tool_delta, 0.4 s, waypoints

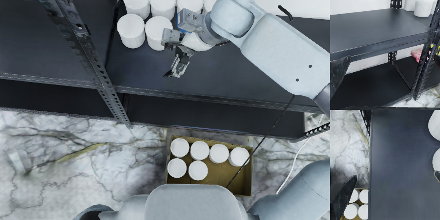R 0 780 393, -51 86 3, 6 0 100, 100. L -531 787 207, 48 26 84, 87 -3 -49, 101. Camera 887, 0 96 29, 100 0 0

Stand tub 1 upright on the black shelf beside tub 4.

R452356530503505496501
